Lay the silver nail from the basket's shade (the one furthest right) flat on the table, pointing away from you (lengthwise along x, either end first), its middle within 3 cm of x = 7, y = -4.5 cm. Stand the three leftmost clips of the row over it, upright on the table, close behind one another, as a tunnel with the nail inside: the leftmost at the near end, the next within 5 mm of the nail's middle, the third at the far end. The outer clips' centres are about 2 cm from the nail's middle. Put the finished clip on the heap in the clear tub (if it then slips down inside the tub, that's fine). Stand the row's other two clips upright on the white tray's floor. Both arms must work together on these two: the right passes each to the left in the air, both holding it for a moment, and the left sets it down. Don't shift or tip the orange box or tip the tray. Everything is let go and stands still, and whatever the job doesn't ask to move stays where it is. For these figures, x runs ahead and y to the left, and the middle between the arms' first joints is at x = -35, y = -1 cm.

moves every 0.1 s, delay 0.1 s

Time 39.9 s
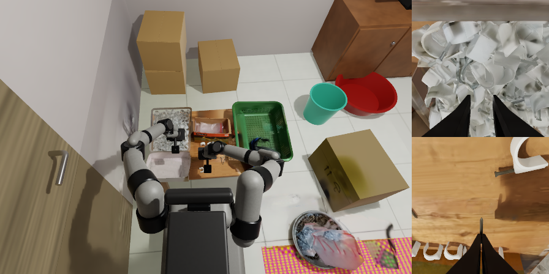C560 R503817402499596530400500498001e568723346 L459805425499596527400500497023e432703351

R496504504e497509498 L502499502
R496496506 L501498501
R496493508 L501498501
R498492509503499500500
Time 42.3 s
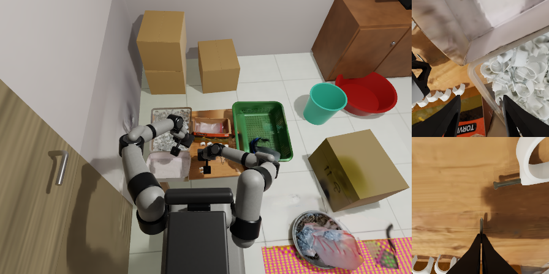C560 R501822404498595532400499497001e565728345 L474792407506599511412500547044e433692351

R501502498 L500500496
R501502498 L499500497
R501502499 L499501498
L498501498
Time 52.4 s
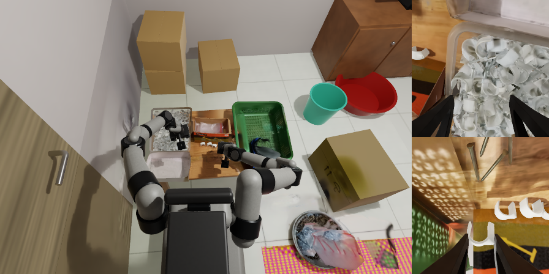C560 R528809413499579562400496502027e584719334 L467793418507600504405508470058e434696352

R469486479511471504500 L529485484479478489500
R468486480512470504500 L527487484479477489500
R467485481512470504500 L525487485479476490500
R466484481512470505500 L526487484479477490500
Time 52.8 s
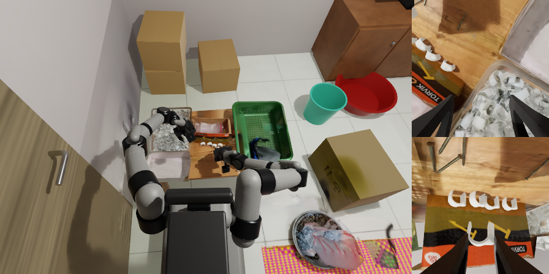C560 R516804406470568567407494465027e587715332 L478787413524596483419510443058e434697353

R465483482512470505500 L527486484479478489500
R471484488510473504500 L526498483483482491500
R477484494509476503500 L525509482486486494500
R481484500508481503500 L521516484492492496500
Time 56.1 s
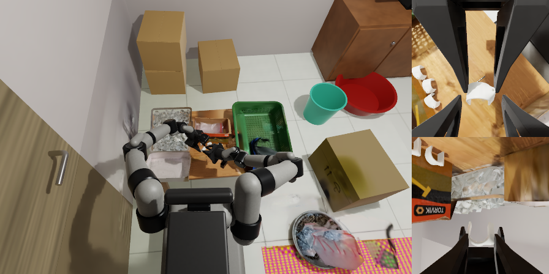C560 R498792400428549549444500417027e582708338 L496793401548582468444500417041e433706352

hold
L502501499
L503501499
L503501499
hold
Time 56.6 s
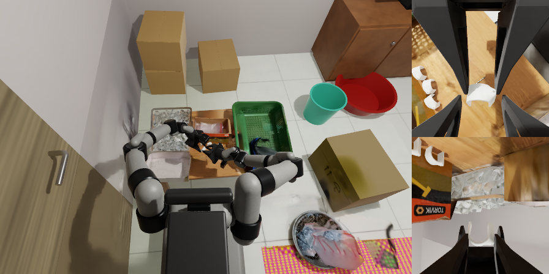C560 R498792400428549549444500417027e582708338 L497794401548582468444500417041e433706352

hold
hold
hold
L500500500500501500483
L500500500500501500483
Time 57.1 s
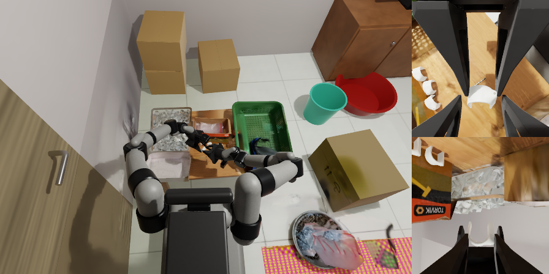C560 R498792400428549549444500417027e582708338 L497794401548582468444500417038e433706352

L500500500500501500491
hold
hold
hold
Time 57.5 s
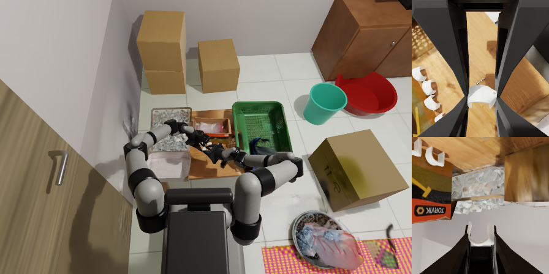C560 R498792400428549549444500417027e582708338 L497794401548582468444500417027e433706352

hold
hold
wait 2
R500500500501500500526
R500499500500500500526
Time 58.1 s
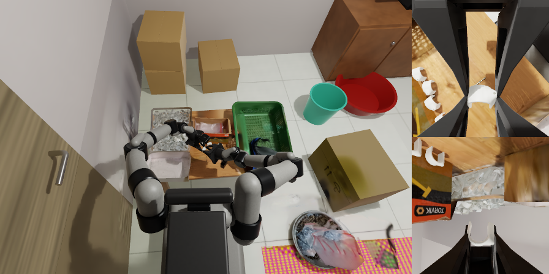C560 R498792400428549549444500417037e582708338 L497794401548582468444500417027e433706352

R508496495500500500516
R516493490e502478498
R524489485499501499500e505471495 L495491502500499499500
R528486488 L489483504500498499500
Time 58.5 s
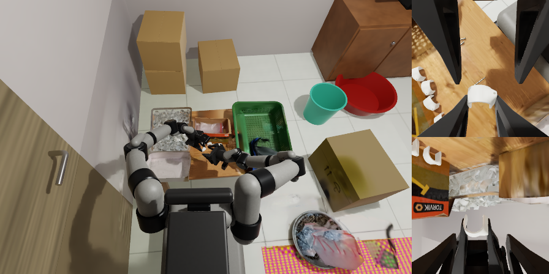C560 R501791396427549548444498417052e582704338 L497794401548582468444500417027e432706351

R522490502497511498500 L478485495498487494500
R515504506492520498500 L468491488497478491500
R508516509487527496500 L458503479496470490500
R503518511486529496500e494505507 L455509474495467489500
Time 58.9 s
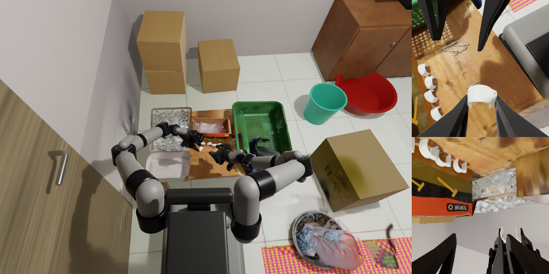C560 R510789398440555558428496431052e585698335 L491789398561575476460503409027e422702346

R500518515486530496500 L458516472495470489500
R496515517487530497500 L460524474495473490500
R496515516487530497500 L469536481497483493500
R498518512486529497500 L480544485498492496500
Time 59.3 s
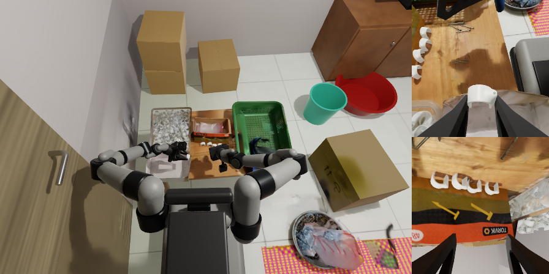C560 R512797406478572566403491477052e580703340 L473798386577564499499500400027e408704333

R498519513486529496500 L490543491499497499500
R500519515487530496500 L497535496
R499520514488527497500 L502529500e506528500
R498521513490524498500 L503527502e507527500
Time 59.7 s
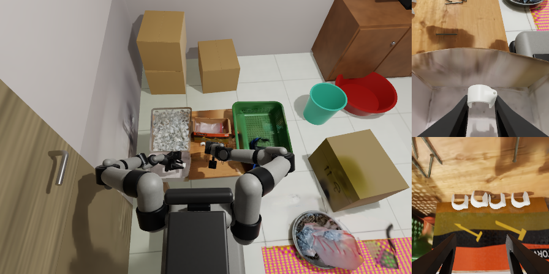C560 R513803411505583556401496515052e574710344 L470812384577563500501500400027e408714332

R500522512494514498500 L504524497
R500522509497505500500e488522502 L504520497
R501519505e494517499 L504510500
R502515504 L503504501
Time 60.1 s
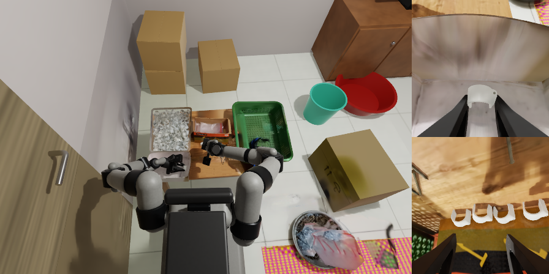C560 R513811416515586548405499532052e567719347 L470821384577563501502499400027e411721332

R502510503 L501501500
R498505504 L500501501
R499502504
R500502502
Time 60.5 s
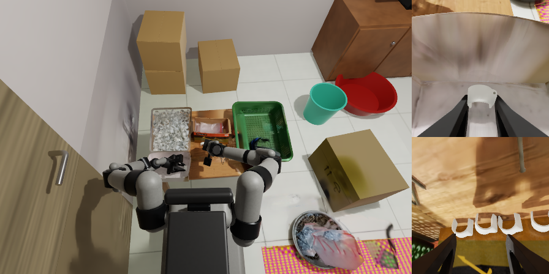C560 R514815417516587547405500532052e566721347 L471821384578563501502500400027e411722333

hold
hold
hold
hold
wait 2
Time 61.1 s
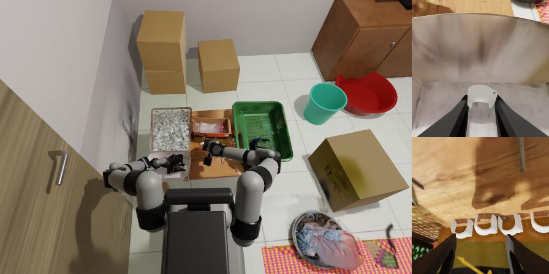C560 R514815417516587547405499532052e566722347 L471821384578563501502500400027e412722333

hold
R500504502500500500486 L500500500500500500525
R501508504500500500486 L500500500500500500525
R501510503500500500493 L500500500500500500516
R500510502
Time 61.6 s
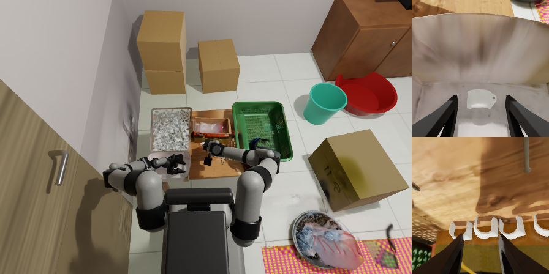C560 R514818418516586548405499532037e565723347 L471821384578563501502500400051e411722333

R500508502 L498492500
R500505502 L496484501
R500504502 L497476501
R500504501 L492472505
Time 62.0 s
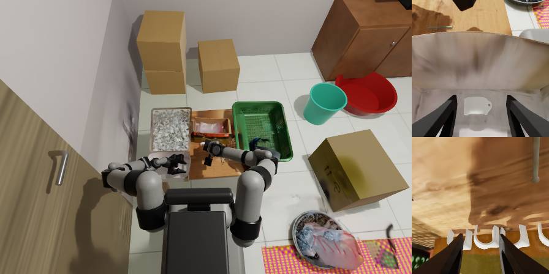C560 R514820419516586548405499532037e563724347 L472817384578562500501500400051e410719332

R502503498 L495462505
R506503496 L497455505
R507501497 L497448511502503503500
R508500497 L495447516503506506500
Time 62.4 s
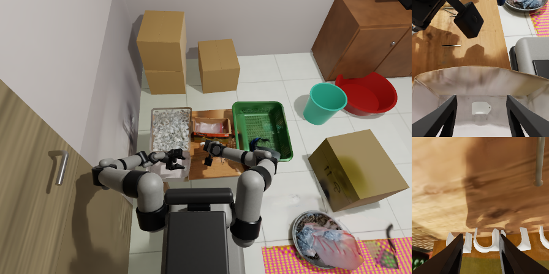C560 R515821419515586548405499532037e563725347 L471803385578563500499500400051e406709331

R506499497 L495456525504514512500
R505499497 L496466530505521516500
R504500497 L497478533507523518500
R502500497 L501481533507524516500e521495523
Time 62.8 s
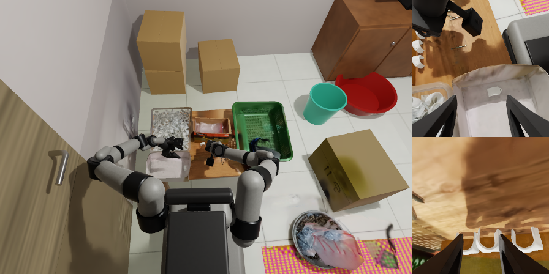C560 R518821419516586548405499532037e565724347 L468788394564576487477502403051e408697334

R499500498 L500488527505521515500e521500521
R499500498 L500490523504518513500
R499499498 L501494515503514510500
R500500498 L502493515503511507500
